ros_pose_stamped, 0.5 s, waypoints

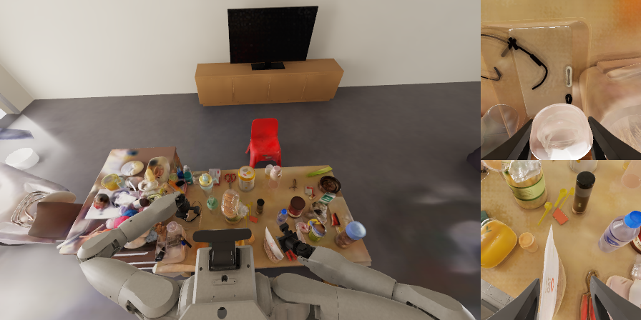R 299 -273 304, 63 33 -71, 46 -89 0, 46. L 496 313 182, -6 5 -100, -99 10 6, 49. Camera -50 -58 1395, 64 -1 -77, -3 -100 -2
right_pose: {position: {x: 0.2986, y: -0.2732, z: 0.3041}, orientation: {x: -0.897, y: -0.219, z: -0.372, w: 0.091}}
right_gripper: {position: 0.0455}
left_pose: {position: {x: 0.4955, y: 0.3135, z: 0.1817}, orientation: {x: 0.671, y: -0.741, z: -0.039, w: 0.003}}
left_gripper: {position: 0.0490}

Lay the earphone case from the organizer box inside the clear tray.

right_pose: {position: {x: 0.2973, y: -0.2715, z: 0.3029}, orientation: {x: -0.898, y: -0.220, z: -0.370, w: 0.092}}
right_gripper: {position: 0.0459}
left_pose: {position: {x: 0.5200, y: 0.3899, z: 0.0776}, orientation: {x: 0.678, y: -0.726, z: -0.114, w: -0.005}}
left_gripper: {position: 0.0442}
